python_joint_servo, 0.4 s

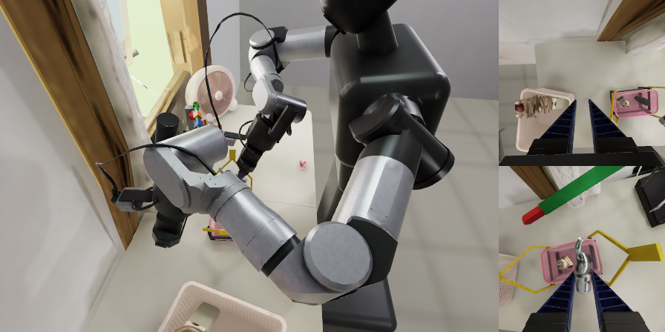R joints -82 -30 79 -121 -45 88 28, 320 34 152, 47 13 -88, -8 -98 -18, 32. L joints -46 77 -24 -107 75 89 52, 426 325 252, 32 0 -95, -1 -100 0, 26. Camera 215 637 828, 8 -70 -71, -99 -12 1
right.servo_j([-1.430, -0.518, 1.379, -2.107, -0.790, 1.535, 0.489])
right.gripper.move(0.032)
left.servo_j([-0.811, 1.340, -0.426, -1.867, 1.307, 1.551, 0.912])
left.gripper.move(0.026)

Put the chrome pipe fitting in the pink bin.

right.servo_j([-1.406, -0.389, 1.505, -1.929, -0.655, 1.401, 0.387])
right.gripper.move(0.000)
left.gripper.move(0.027)
